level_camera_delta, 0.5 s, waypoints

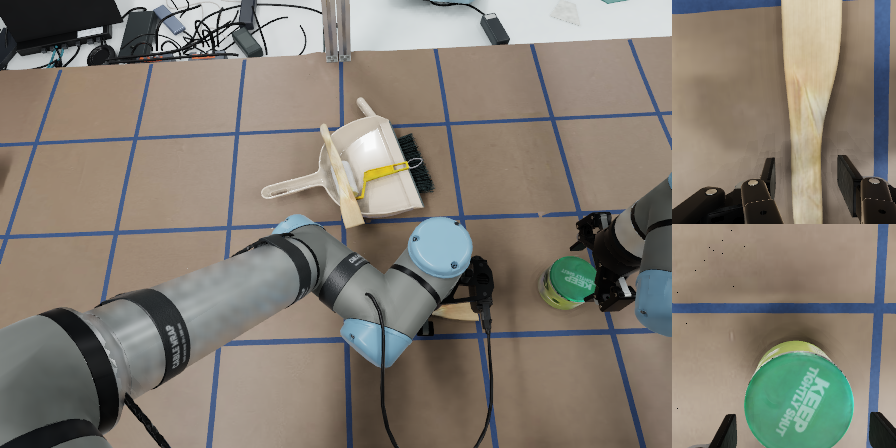R 388 734 227, 0 100 0, 3 0 -100, 88. L 111 805 192, 0 100 0, -1 0 -100, 45. Camera 824, -4 91 41, 100 5 0

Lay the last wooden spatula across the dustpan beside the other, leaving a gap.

R500500500500500500499 L499505500500500500500
